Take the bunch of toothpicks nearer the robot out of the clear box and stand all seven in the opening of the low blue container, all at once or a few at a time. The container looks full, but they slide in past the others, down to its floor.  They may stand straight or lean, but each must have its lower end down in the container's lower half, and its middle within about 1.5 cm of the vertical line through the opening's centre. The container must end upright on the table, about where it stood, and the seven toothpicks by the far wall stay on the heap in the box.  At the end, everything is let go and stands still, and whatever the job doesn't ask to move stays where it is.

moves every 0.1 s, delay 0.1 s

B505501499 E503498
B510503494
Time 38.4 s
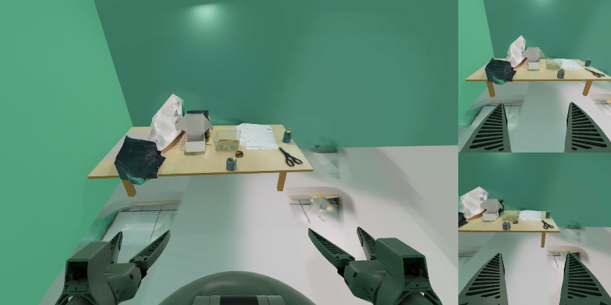C533 R571612329500538593600497501119e553560168 L444615329501538592600495501119e442559167 E500533

B514504491
B519505490
B521506489
B522506489
B522506488
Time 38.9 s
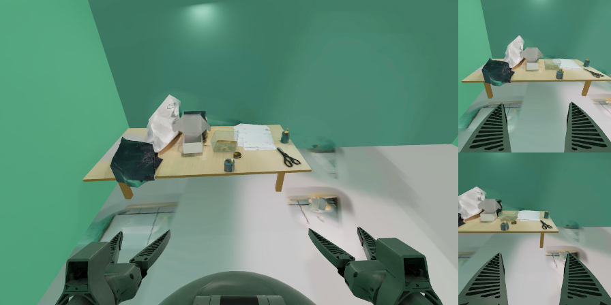C533 R571612329500538593600497501119e553560168 L444615329501538592600495500119e442559167 E500533

B522506489
B522506488
B522506488
B522506489
B522507489
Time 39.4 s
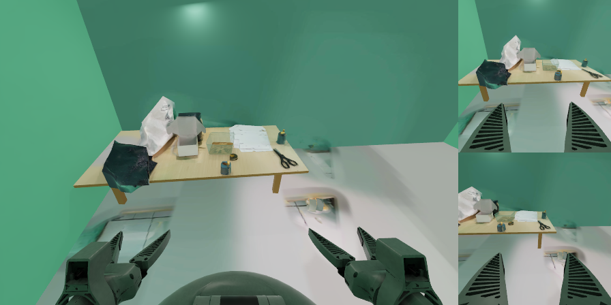C533 R571612329500538593600497501119e553560168 L444615329501538592600495500119e442559167 E500533

B521507489
B521507489
B521507488
B522506488
B522506488
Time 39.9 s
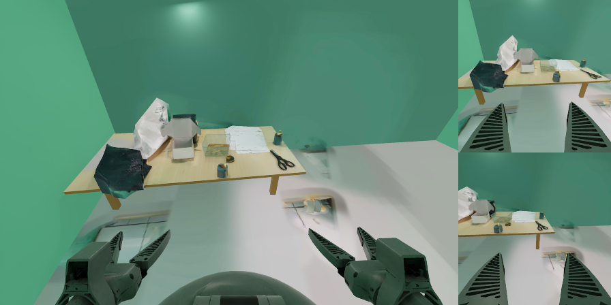C533 R571612329500538593600497501119e553560168 L444615329501538592600495500119e442559167 E500533

B522506489
B522507489
B522507489
B522507489
B522507489
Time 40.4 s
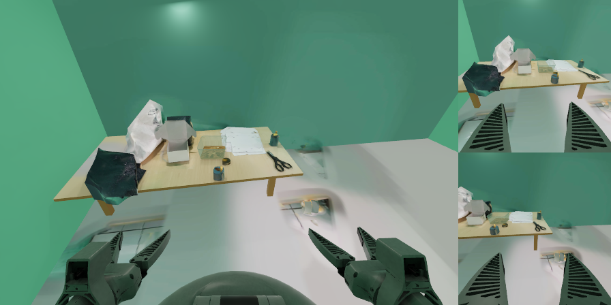C533 R571612329500538593600497501119e553560168 L444615329501538592600495500119e442559167 E500533

B522507488
B522506488
B521506488
B521506489
B521507489
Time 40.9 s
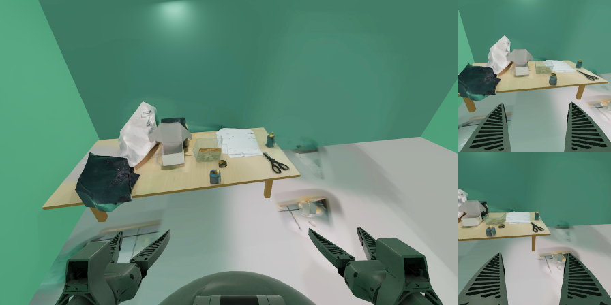C533 R571612329500538593600497501119e553560168 L444615329501538592600495500119e442559167 E500533

B521507489
B522507489
B522507489
B522507488
B522507488
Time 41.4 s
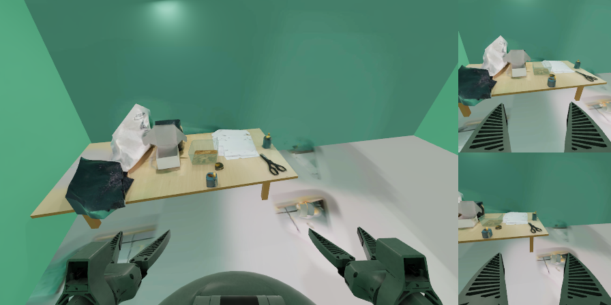C533 R571612329500538593600497501119e553560168 L444615329501538592600495500119e442559167 E500533

B522507488
B521507489
B521506489
B521506489
B521506488
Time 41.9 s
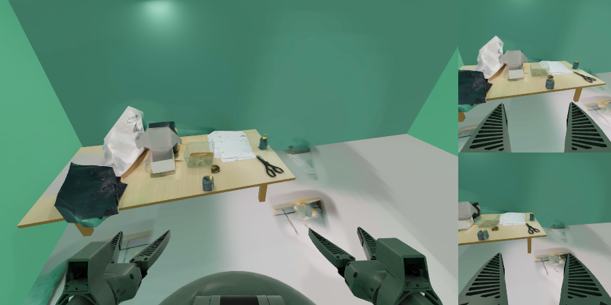C533 R571612329500538593600497501119e553560168 L444615329501538592600495500119e442559167 E500533

B522507488
B522507488
B522507489
B522507489
B522507489
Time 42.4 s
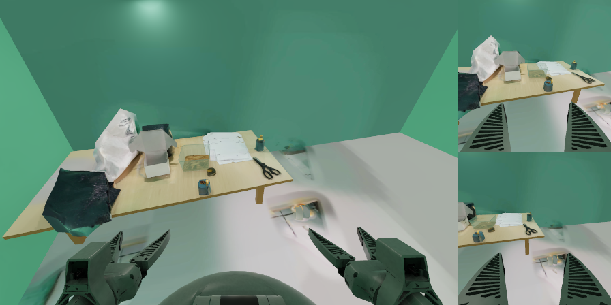C533 R571612329500538593600497501119e553560168 L444615329501538592600495500119e442559167 E500533

B521507489
B521507489
B521507489
B521507488
B521507488
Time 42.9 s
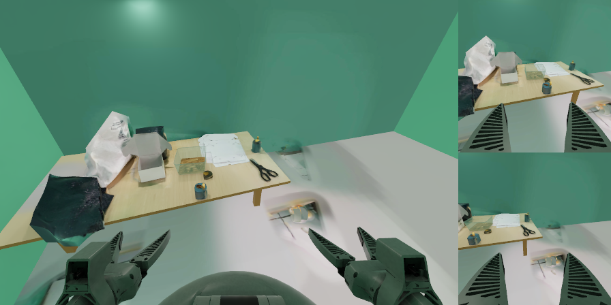C533 R571612329500538593600497501119e553560168 L444615329501538592600495500119e442559167 E500533

B522507488
B522507489
B522507489
B522506489
B521506488
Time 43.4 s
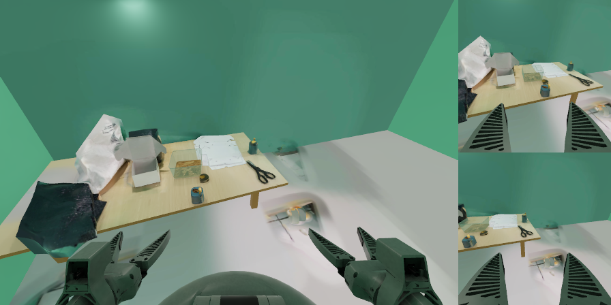C533 R571612329500538593600497501119e553560168 L444615329501538592600495500119e442559167 E500533

B521506488
B521506488
B522505489
B522505489
B522505489
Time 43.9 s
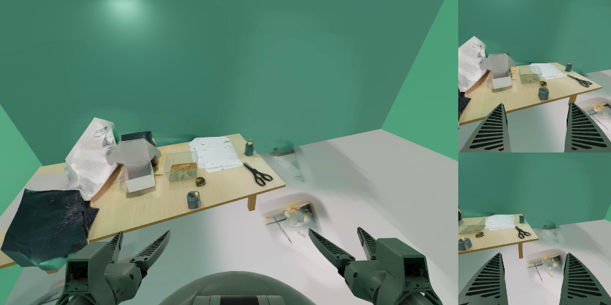C533 R571612329500538593600497501119e553560168 L444615329501538592600495500119e442559167 E500533

B522505489
B522504489
B522504488
B522504489
B522504488
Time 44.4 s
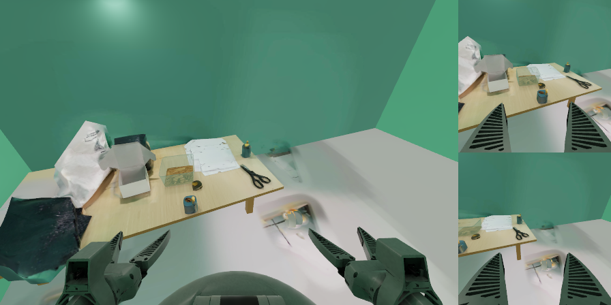C533 R571612329500538593600497501119e553560168 L444615329501538592600495500119e442559167 E500533

B522504488
B523504489
B523504489
B523503489
B523503488
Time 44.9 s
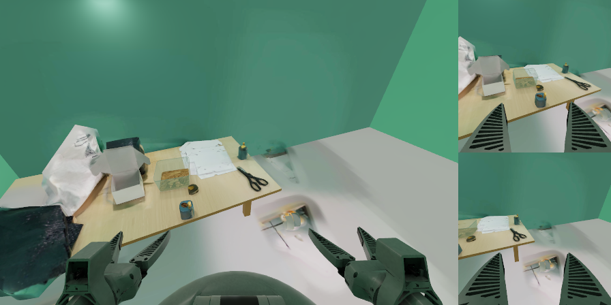C533 R571612329500538593600497501119e553560168 L444615329501538592600495500119e442559167 E500533

B522503488
B522504489
B522504489
B522504489
B522504489
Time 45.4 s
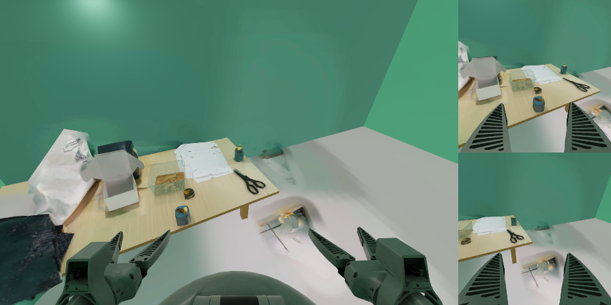C533 R571612329500538593600497501119e553560168 L444615329501538592600495500119e442559167 E500533

B523504488
B523504488
B523504488
B523504489
B522504489
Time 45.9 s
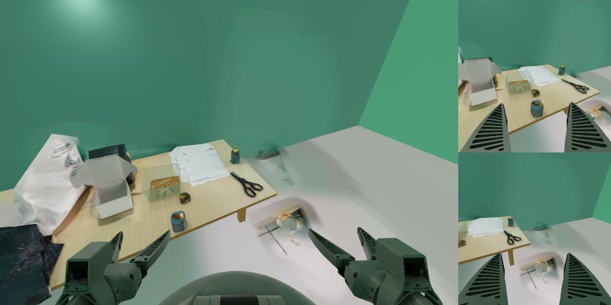C533 R571612329500538593600497501119e553560168 L444615329501538592600495500119e442559167 E500533

B522504489
B522504489
B522504488
B522504488
B523504488
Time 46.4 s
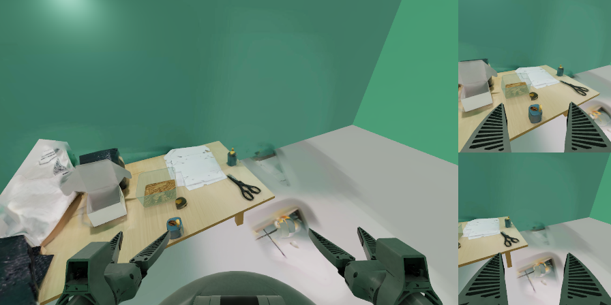C533 R571612329500538593600497501119e553560168 L444615329501538592600495500119e442559167 E500533

B523504489
B523504489
B523504489
B522504489
B522504488
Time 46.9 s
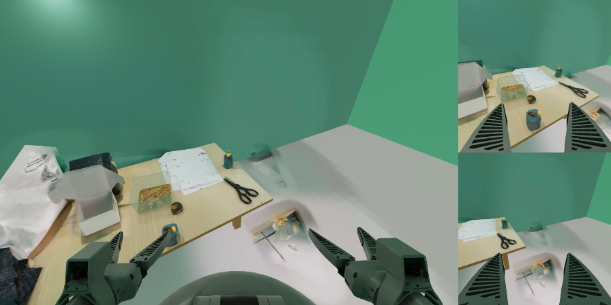C533 R571612329500538593600497501119e553560168 L444615329501538592600495500119e442559167 E500533

B522504489
B522504488
B522504489
B523504488
B523504489
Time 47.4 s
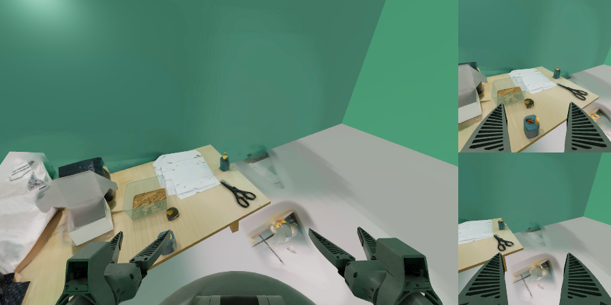C533 R571612329500538593600497501119e553560168 L444615329501538592600495500119e442559167 E500533

B523504488
B523504488
B522504488
B522504489
B522504489
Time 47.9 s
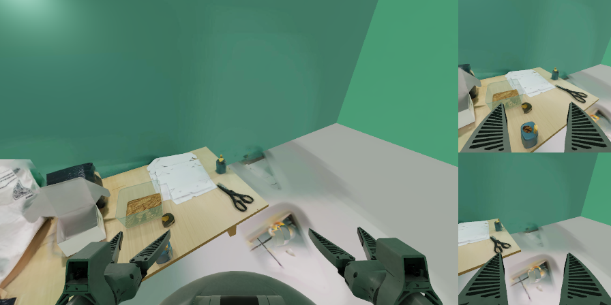C533 R571612329500538593600497501119e553560168 L444615329501538592600495500119e442559167 E500533

B522504489
B523505489
B523505489
B523505488
B523505488
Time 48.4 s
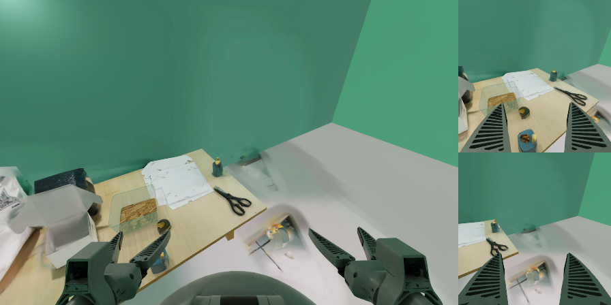C533 R571612329500538593600497501119e553560168 L444615329501538592600495500119e442559167 E500533

B522504488
B522504489
B522504489
B522504489
B518503492
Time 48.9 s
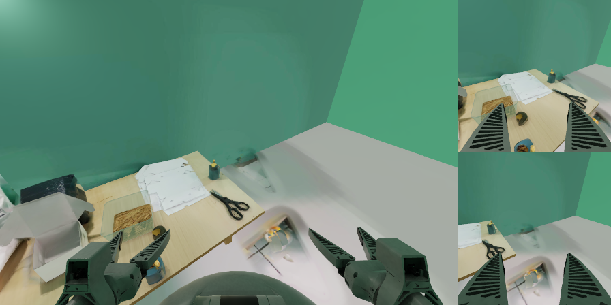C533 R571612329500538593600497501119e553560168 L444615329501538592600495500119e443559167 E500533

B513502495
B508501498
B505501499
hold
hold
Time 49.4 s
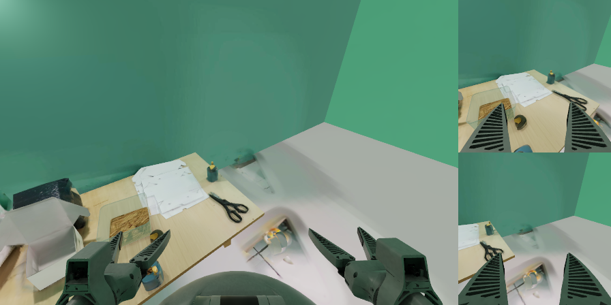C533 R571612329500538593600497501119e553560168 L444615329501538592600495500119e441560168 E500533

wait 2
L492506511498505503485
L483512522497510506485
L489507522498509505494
L489507523498509505487
L485511526497511506486
L487509524498509505493
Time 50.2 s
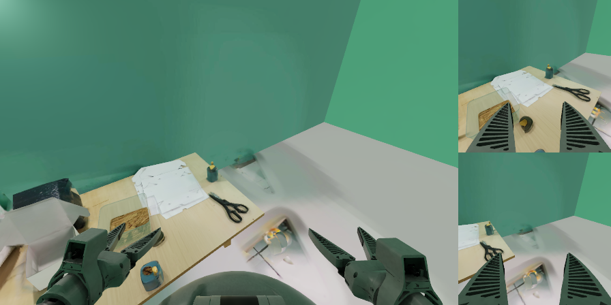C533 R571612329500538593600497501119e553560168 L437620337511544589599504486092e431571176 E500533

L487508524497509505487
L483512525495511506486
L484510524495510505493
L483509524493509505486
L479511525490510506486
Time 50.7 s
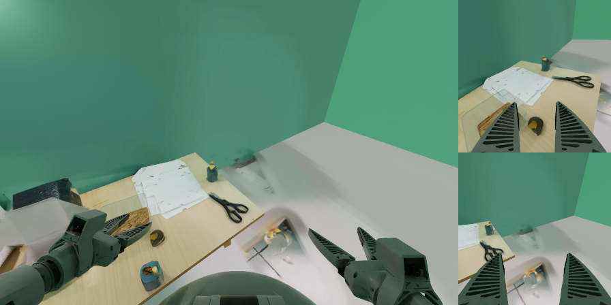C533 R571612329500538593600497501119e553560168 L429627348521552583594511469070e412579193 E500533

L484506520492507505494
L483505519490506504487
L480509519486507504486
L473507522485507506478
L475506522484507506487
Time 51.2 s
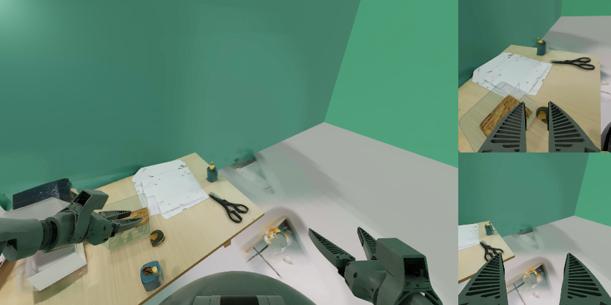C533 R571612329500538593600497501119e553560168 L420633356527570566588510454040e393574218 E500533

L474505522484506506494
L471503523485505506500
L472500522487505506500
L473496522489504506500e492451554
L477493522492503505500e497461546
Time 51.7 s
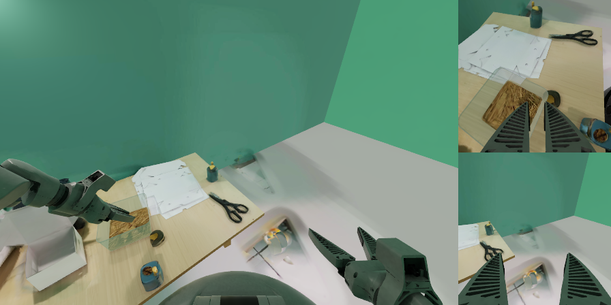C533 R571612329500538593600497501119e553560168 L411642362527588539582501443029e381556249 E500533

L477488524495503504500
L482489522495503503500
L483489523496502504500
L486491524497501504500
L489496521496501503500
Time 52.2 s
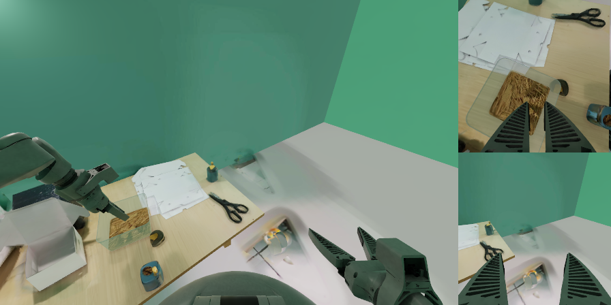C533 R571612329500538593600497501119e553560168 L402645367522595522578496438029e382545269 E500533

L492503517494501504500
L494507517494500505500
L498516515494499506500
L499522511494498507500e517498534
L502517508496498505500e513494526
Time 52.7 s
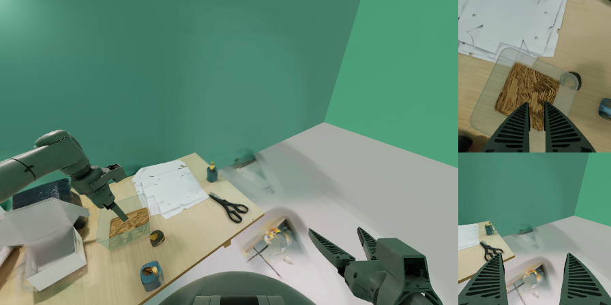C533 R571612329500538593600497501119e553560168 L398654370512599508578495438029e389547285 E500533

L500507511499498504500
L500511506498498504500
L500513502497498504500
L500510503498498504500
L500508503499499503500
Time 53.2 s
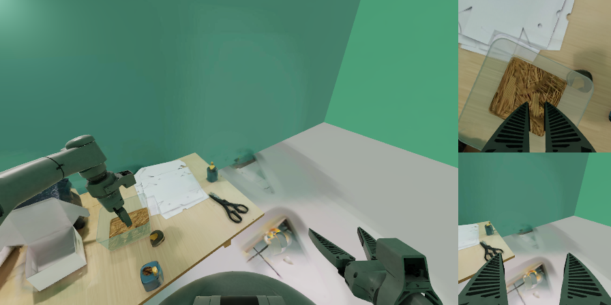C533 R571612329500538593600497501119e553560168 L398662371505600503580498440029e394547294 E500533

L500507502499499502500e506494510
L499505502e505492509
L498498507501499502500
L499501504
L501504501499499501500
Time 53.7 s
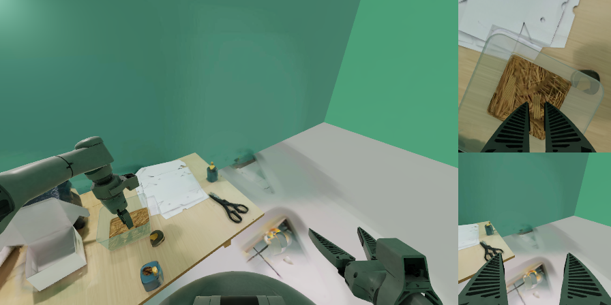C533 R571612329500538593600497501119e553560168 L398665371501600502581500441029e397546298 E500533

L500505500498499502500e507497508
L500502501
L501497505
L500498502
hold
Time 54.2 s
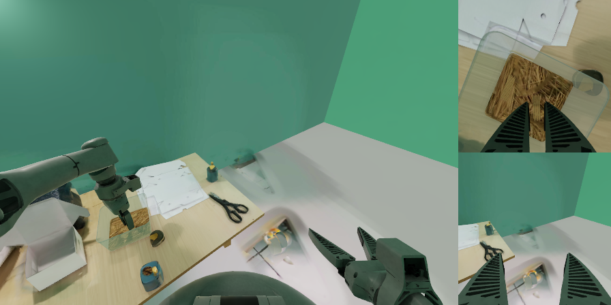C533 R571612329500538593600497501119e553560168 L398667371499600500581500441029e399546300 E500533

hold
L500504501
L500509501
L501508500
L502508499500500499500
L502508500
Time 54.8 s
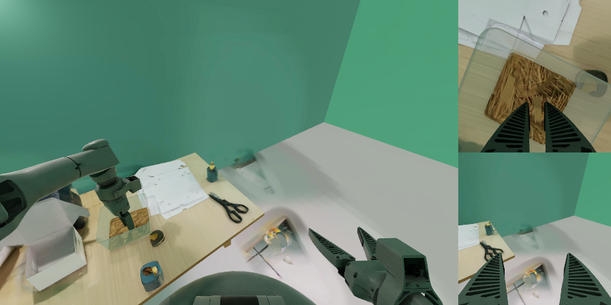C533 R571612329500538593600497501119e553560168 L398669372499600500581501442029e400547301 E500533

L502508499
L502507499
L501506500
L501506500
L502506500
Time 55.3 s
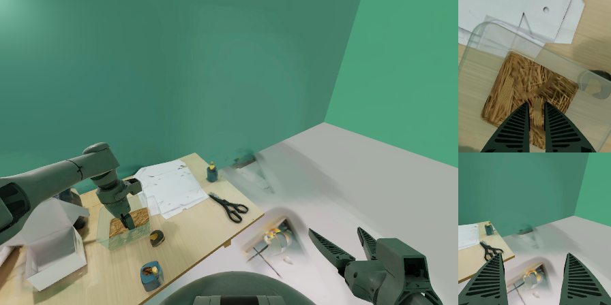C533 R571612329500538593600497501119e553560168 L398672372499600500581500442029e401549301 E500533

L502506499
L502504499
L502502499
L502501499
L502501499
L502501499
L502501499
L502501499
L501501499
hold
L501502500
L501503500
L501503500500500499495
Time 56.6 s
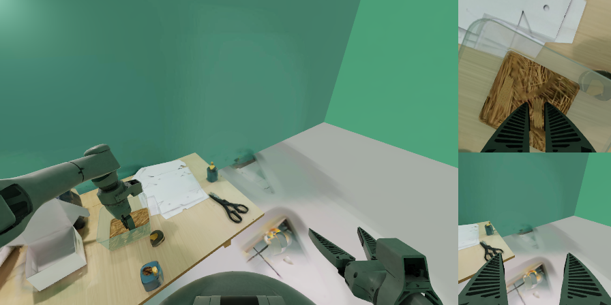C533 R571612329500538593600497501119e553560168 L398674372500600500581500442029e401549301 E500533

L501502500500500500495
L501502499500500500495
L501502498500500500495
L501502498500500500495
L501502498499500500495
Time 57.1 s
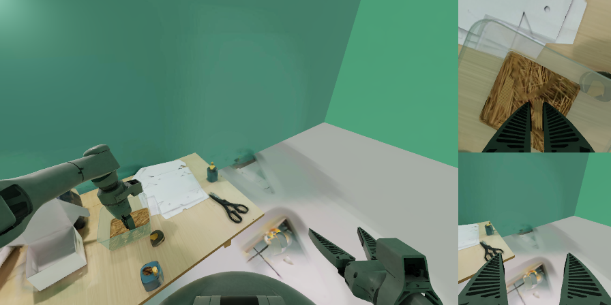C533 R571612329500538593600497501119e553560168 L398674372500600501581501442022e401550301 E500533

L500502498499500500495
L500502498500500500495
L500502498500500500495
L500502498499500500495
L500502498499500500495
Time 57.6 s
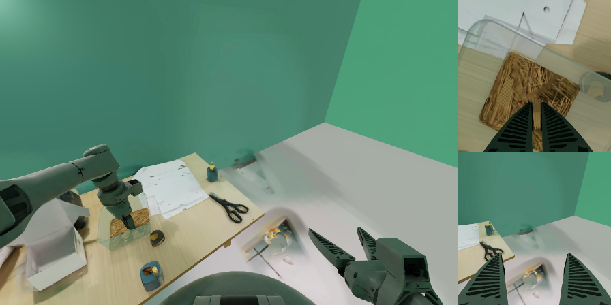C533 R571612329500538593600497501119e553560168 L398674372500600501581501442015e401550301 E500533

L500502498500500500495
L499502498
L499502498
L499502498
L499502498
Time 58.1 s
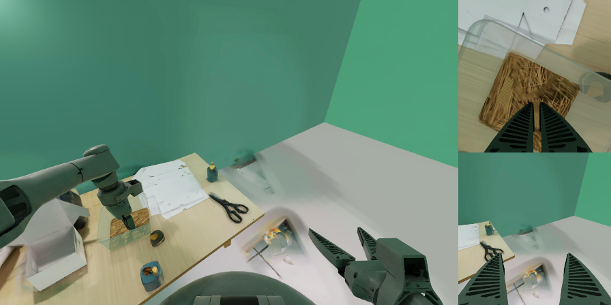C533 R571612329500538593600497501119e553560168 L398674372500600501581501442011e400550300 E500533

L499502498
L499502498
L499502498
L499502498
L499502498
L499502498
L499502498
L499502498
L501492498501498494500
L502483498504495488500
L498478498505494487500
L495479496505494487500
L497478497505494487500
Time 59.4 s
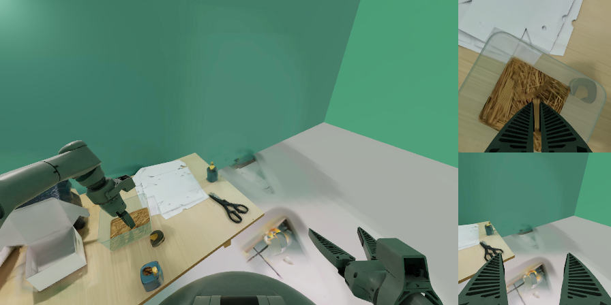C533 R571612329500538593600497501119e553560168 L401667372517598507584490447011e394547294 E500533

L496479496505494487500
L497479496505495487500
L496480496505494487500
L497480496505494487500
L497482495505494487500
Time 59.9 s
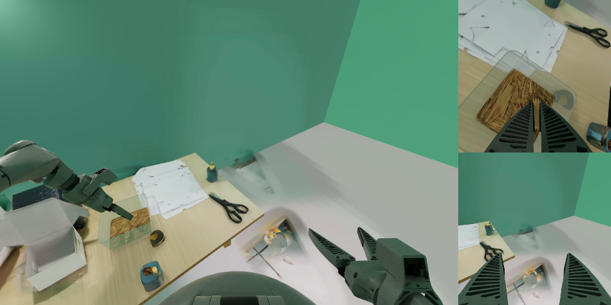C533 R571612329500538593600497501119e553560168 L402654373540590520584473454011e387544282 E500533

L498483494506495486500
L499485493506495486500
L501489491506496487500
L504492489506496487500
L506495487506497487500
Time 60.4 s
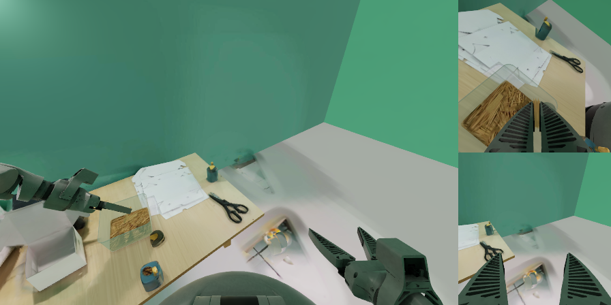C533 R571612329500538593600497501119e553560168 L405644372559573534579457456011e383543274 E500533

L507498485506498487500
L509498485507498487500
L509499485507498487500
L510500483507498487500
L511499485508498487500e501523486
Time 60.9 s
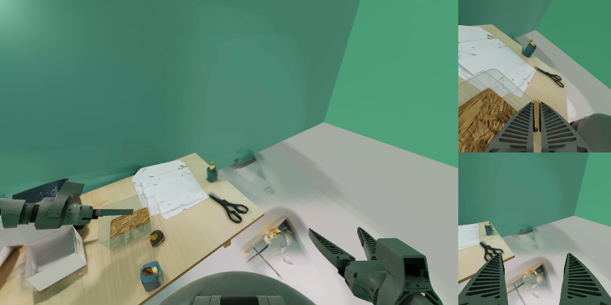C533 R571612329500538593600497501119e553560168 L411640367573551545568444452011e382547267 E500533

L512501484508498488500e502526485
L515506480507498487500
L517503478508498489500
L517500478510497492500
L517505474510497500500
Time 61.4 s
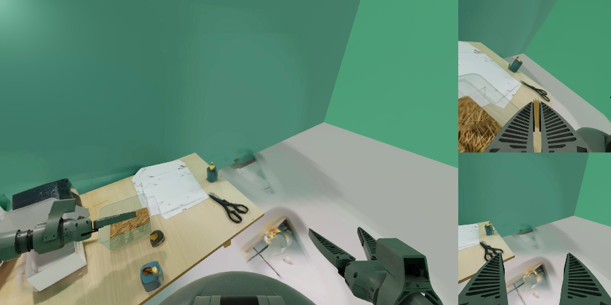C533 R571612329500538593600497501119e553560168 L418636361579525555558440445011e382556259 E500533

L515509472508497506500
L513510471506498508500
L512510472505498509500e496487472
L511508475506497510500e496488470
L513517467504497510500
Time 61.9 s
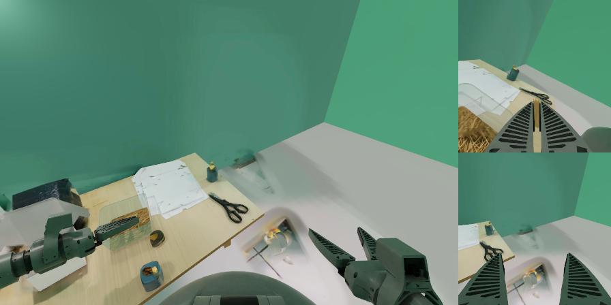C533 R571612329500538593600497501119e553560168 L423634353573522565567457440011e380552246 E500533

L514515467504497511500
L514511469505498511500e499493468
L516513466506498511500e500501459
L511511470507495511500
L513508472509495510500
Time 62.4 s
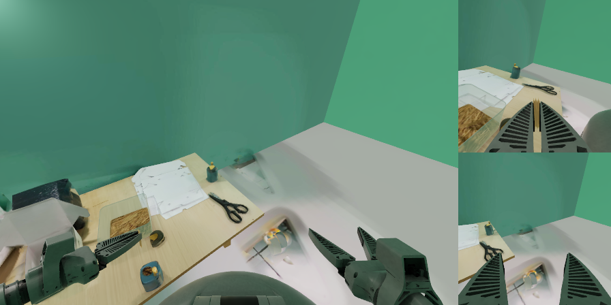C533 R571612329500538593600497501119e553560168 L429638341563528572577479440011e380548232 E500533

L513509474508496508500
L509505483507497506500e506511477
L507505489506498503500e507517482
L505507492505498500500
L502505497506499500500
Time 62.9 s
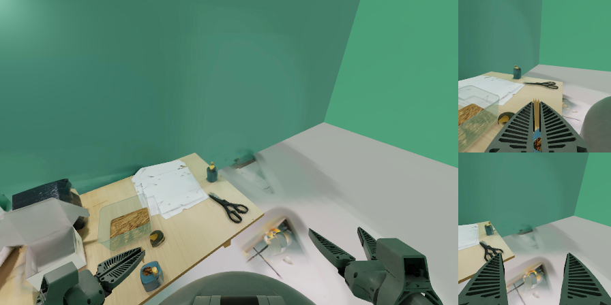C533 R571612329500538593600497501119e553560168 L434643331556526579582494443011e382552221 E500533

L502503499505500501500
L502502500504500501500
L503502499503500500500
L502503499503500500500
L503503498503500501500
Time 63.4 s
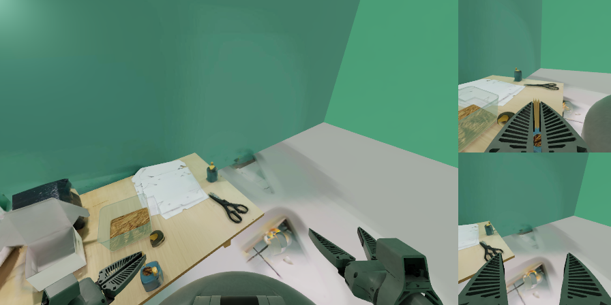C533 R571612329500538593600497501119e553560168 L435645329555521581583497444011e385559219 E500533

L503503498503500501500
L503502498
L502500500
hold
hold
